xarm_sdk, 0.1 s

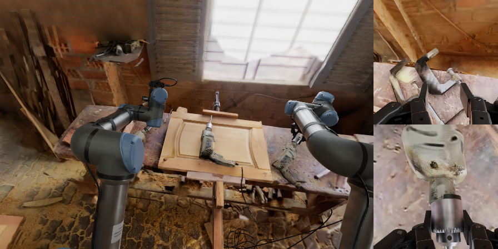R 677 -672 101, -10 8 -99, 74 67 -2, 37. L 866 208 208, 69 27 -67, 16 -96 -22, 41. Camera -111 2 995, 70 -1 -71, 2 -100 3
right.set_servo_cartesian([676.6, -672.2, 101.3, -179.1, -7.3, 132.0])
right.set_gripper_position(356)
left.set_servo_cartesian([866.3, 207.5, 208.1, -161.8, -45.2, -3.5])
left.set_gripper_position(398)

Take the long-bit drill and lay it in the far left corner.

right.set_servo_cartesian([655.3, -641.9, 150.1, -177.2, 1.4, 131.6])
right.set_gripper_position(0)
left.set_servo_cartesian([829.1, 192.2, 243.1, -145.1, -43.1, -33.2])
left.set_gripper_position(482)
